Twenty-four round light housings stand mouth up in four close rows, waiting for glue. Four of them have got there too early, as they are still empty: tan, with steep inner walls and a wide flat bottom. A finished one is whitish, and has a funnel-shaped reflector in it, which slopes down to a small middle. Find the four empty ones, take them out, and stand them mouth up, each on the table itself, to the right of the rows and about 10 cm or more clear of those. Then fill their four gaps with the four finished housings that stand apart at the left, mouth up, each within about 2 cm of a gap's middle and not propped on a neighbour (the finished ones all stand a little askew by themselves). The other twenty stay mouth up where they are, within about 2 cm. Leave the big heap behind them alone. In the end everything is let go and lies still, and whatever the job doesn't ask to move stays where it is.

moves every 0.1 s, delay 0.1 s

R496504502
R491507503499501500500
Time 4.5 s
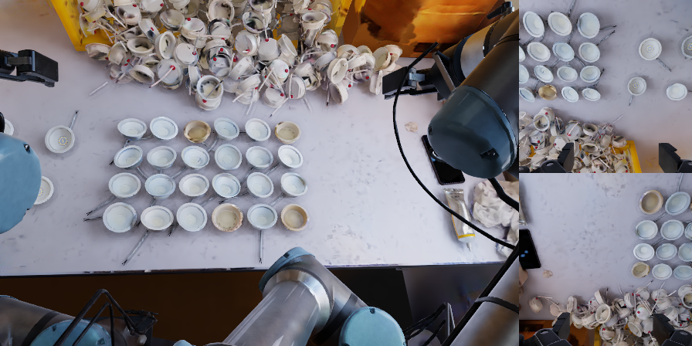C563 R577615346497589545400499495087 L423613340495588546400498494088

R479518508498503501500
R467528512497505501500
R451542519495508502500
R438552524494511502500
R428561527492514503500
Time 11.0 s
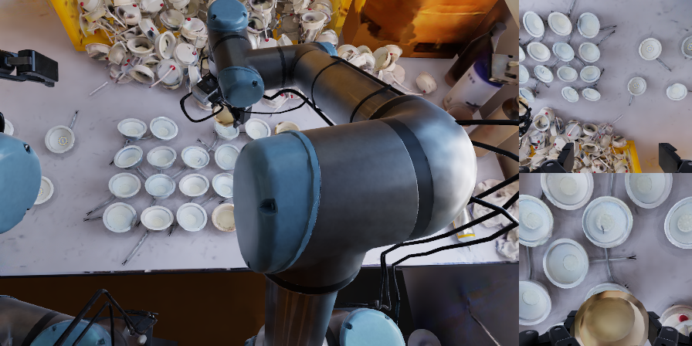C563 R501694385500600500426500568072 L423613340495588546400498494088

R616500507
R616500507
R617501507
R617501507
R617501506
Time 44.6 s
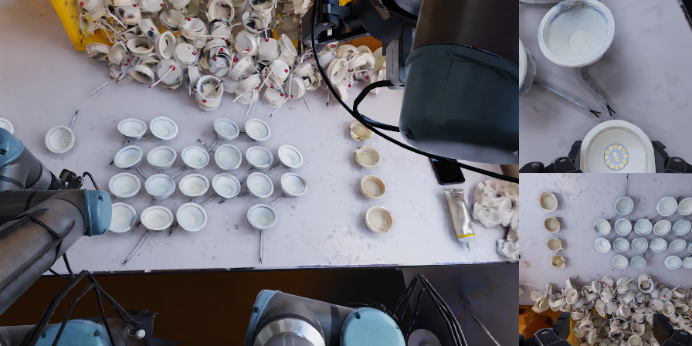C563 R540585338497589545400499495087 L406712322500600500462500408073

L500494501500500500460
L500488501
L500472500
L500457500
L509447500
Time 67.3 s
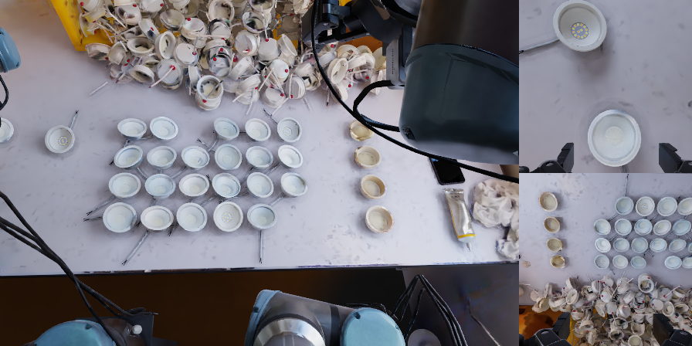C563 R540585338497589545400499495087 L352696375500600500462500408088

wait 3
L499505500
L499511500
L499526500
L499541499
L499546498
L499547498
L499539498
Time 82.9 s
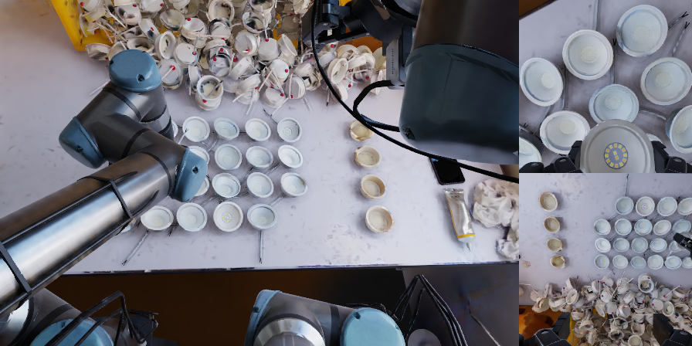C563 R540585338497589545400499495087 L463693349500600500409500541073

L613503462500517500490
L613504462500517500490
L613504463500516500490
L613504463500515500490
L613503463500514500490
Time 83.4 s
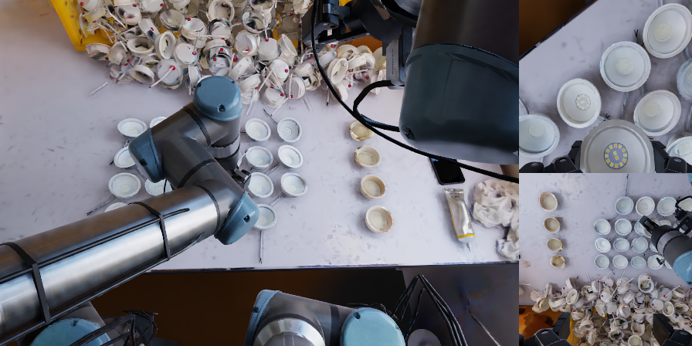C563 R540585338497589545400499495087 L500693337500600500418500558073

L613503463500513500490
L604503466500511500490
L595503468500509500490
L574503474500507500490
L556503480500505501490
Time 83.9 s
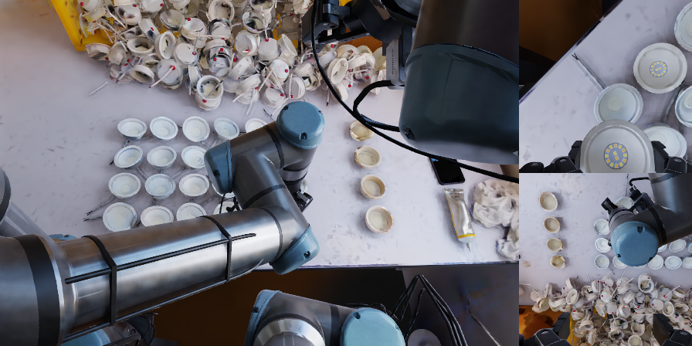C563 R540585338497589545400499495087 L532694327501600500426500567073

L536503487500503501490
L521503492
L511503495
L505502497
L502502498
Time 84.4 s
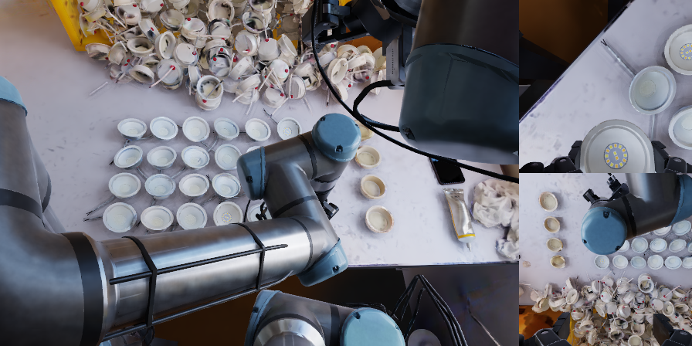C563 R540585338497589545400499495087 L543694323500600500428500570073

L501502499
L500502499
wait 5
L499506500
L499511500
L499527500
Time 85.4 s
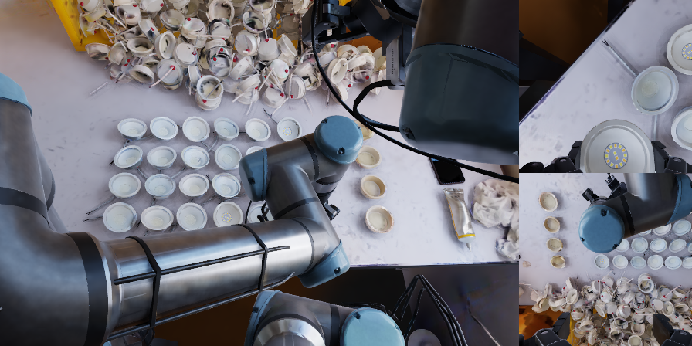C563 R540585338497589545400499495087 L544694323500600500429499570073

L499541500
L499546500
L499547500
L499539501
L499530501
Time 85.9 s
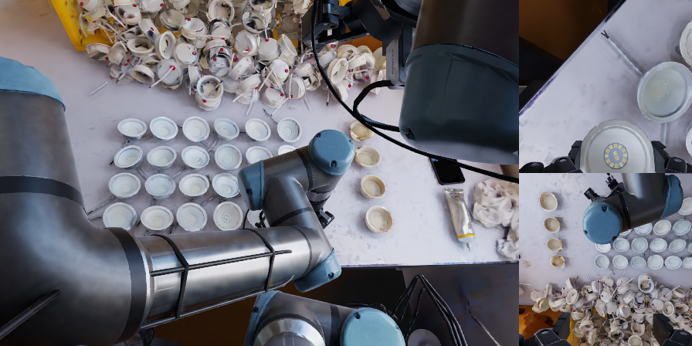C563 R540585338497589545400499495087 L544706323500600500429500570073

L500520501
L500511501
L500506501500500500515
L500502500500500500515
L500500500500500500515
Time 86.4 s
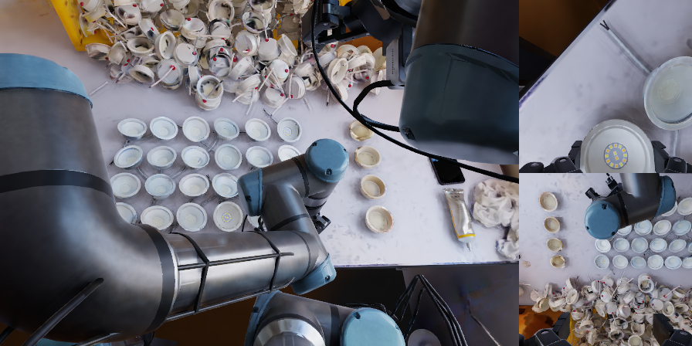C563 R540585338497589545400499495087 L544712323500600500429500570073

L500500500500500500515
L500500500500500500515
hold
hold
hold
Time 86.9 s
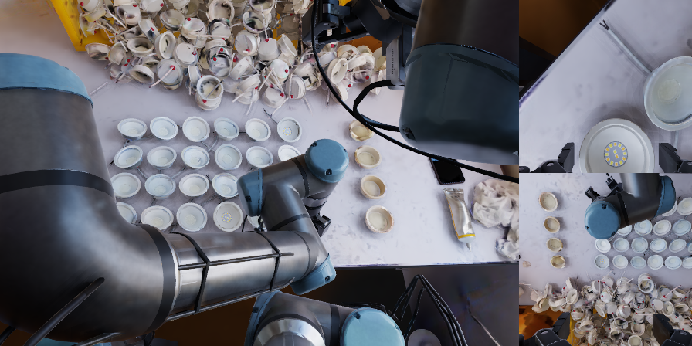C563 R540585338497589545400499495087 L544712323500600500429500570088

L500494500
L500488500
L499470501
L499453501
L487436503
L475425504
L450430507
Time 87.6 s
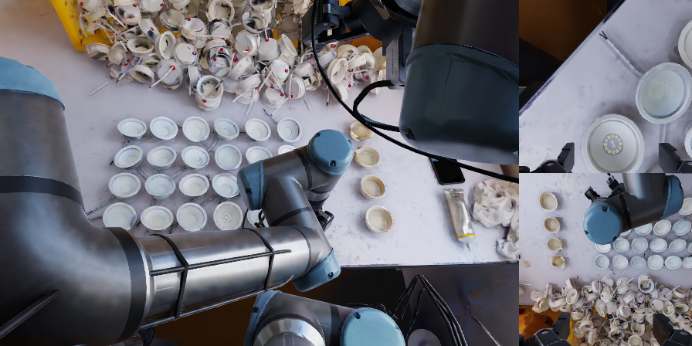C563 R540585338497589545400499495087 L542702323499600500429499570088

L429438509
L411451512
L399462512
L393470513
L390474513
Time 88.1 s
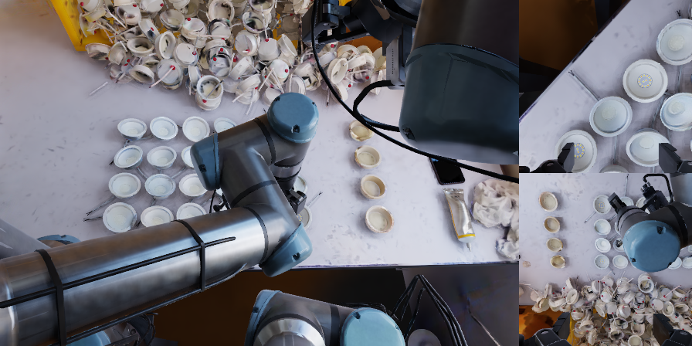C563 R540585338497589545400499495087 L525686326500600500429500570088

L388476513
L387476513
L387477513
L387477513
L387477513
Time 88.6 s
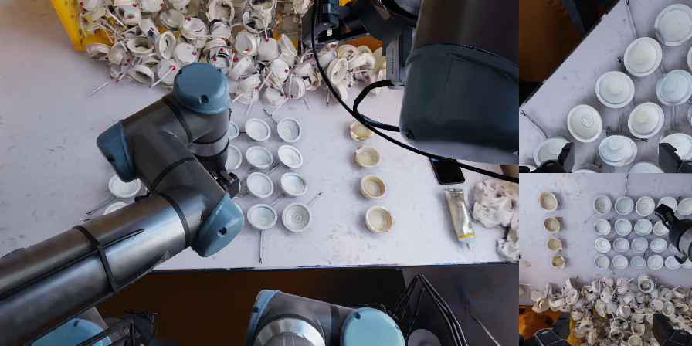C563 R540585338497589545400499495087 L492678330500600500429500570088

L387476513
L387476512
L387476512
L388475513
L388476513
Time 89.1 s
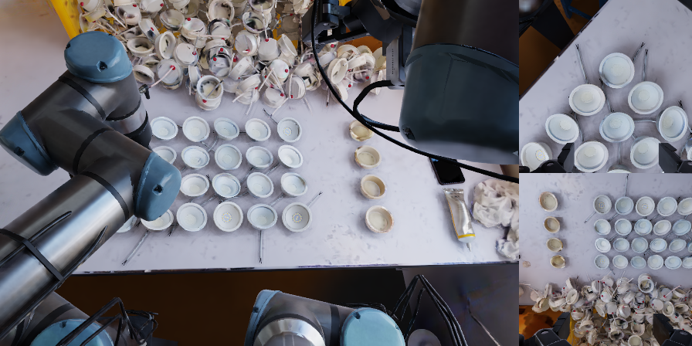C563 R540585338497589545400499495087 L454670335500600500429500570088

L397478512
L407480510
L427484507
L444488505
L464492503
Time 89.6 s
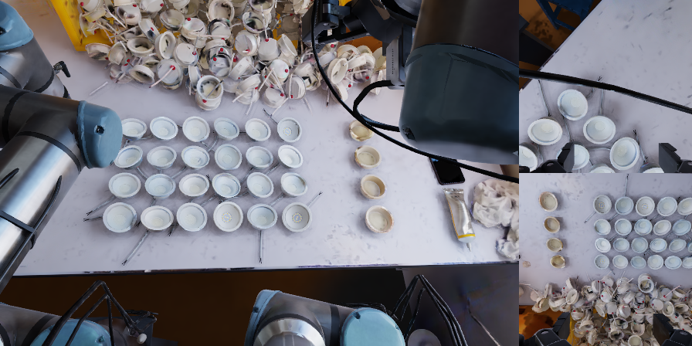C563 R540585338497589545400499495087 L425664339500600500429500570088

L479495502
L489497501
L495498501
L498499500
hold
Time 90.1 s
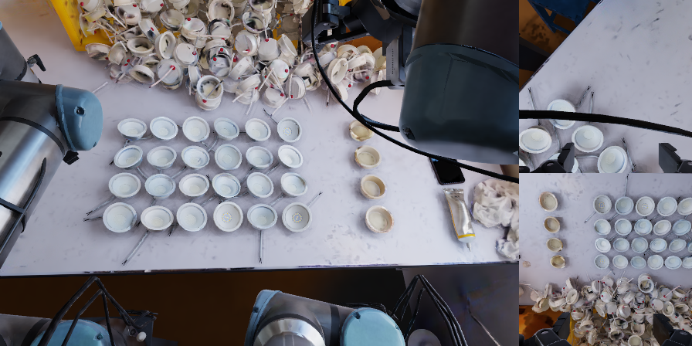C563 R540585338497589545400499495087 L418663339500600500429500570088

hold
hold
hold
hold
hold
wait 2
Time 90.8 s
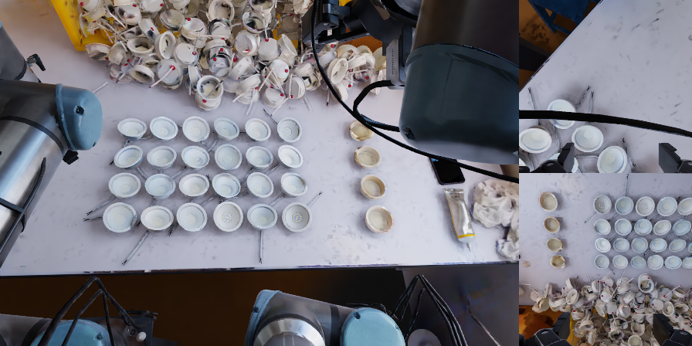C563 R540585338497589545400499495087 L418663339500600500429500570088

hold
hold
hold
hold
hold
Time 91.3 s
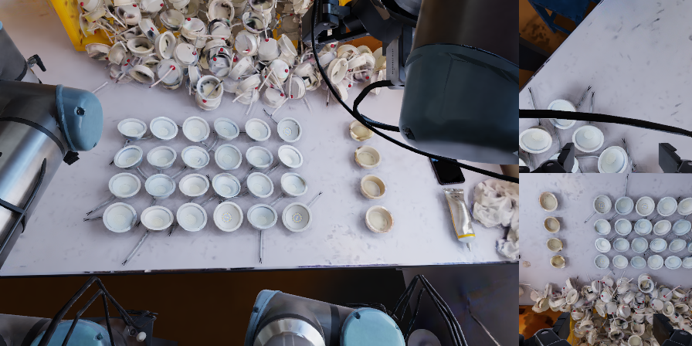C563 R540585338497589545400499495087 L418663339500600500429500570088

hold
hold
hold
hold
hold
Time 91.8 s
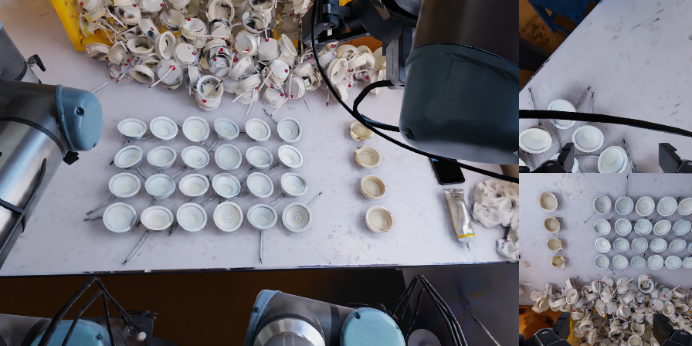C563 R540585338497589545400499495087 L418663339500600500429500570088

hold
hold
hold
hold
hold
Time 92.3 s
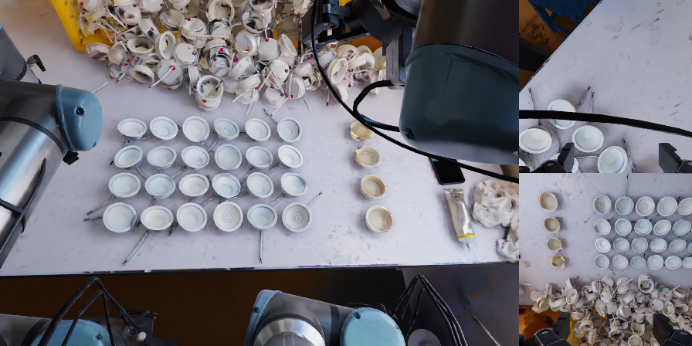C563 R540585338497589545400499495087 L418663339500600500429500570088

done
